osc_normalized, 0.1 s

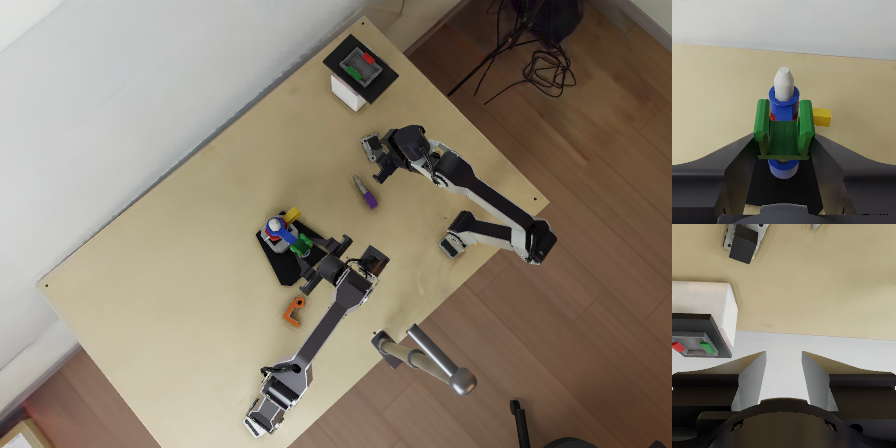R 300 -295 222, 70 11 -71, -15 99 0, 31. L 237 1 192, 86 14 -49, 15 -99 -1, 44. Camera 44 72 1495, 14 -13 -98, -66 -75 0

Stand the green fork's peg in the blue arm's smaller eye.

[0.000, 0.000, 0.000, 0.000, 0.000, 0.000, 0.28, -0.001, 0.002, -0.013, 0.000, 0.000, 0.000, 0.32]
